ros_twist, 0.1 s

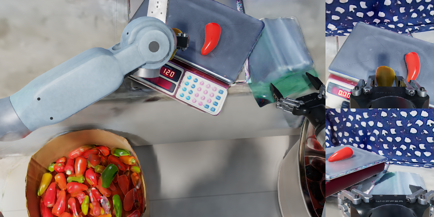R 539 -347 558, 93 24 -29, 24 -97 -1, 104. L 641 -49 623, 56 -25 -79, -28 -95 10, 42. Camera 127 23 1381, 39 -3 -92, -8 -100 0

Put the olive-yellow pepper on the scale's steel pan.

right_twist: {linear: {x: 0.000, y: 0.000, z: 0.000}, angular: {x: 0.00, y: 0.00, z: 0.00}}
right_gripper: {position: 0.104}
left_twist: {linear: {x: 0.128, y: -0.079, z: -0.003}, angular: {x: -0.05, y: 0.28, z: -0.03}}
left_gripper: {position: 0.036}
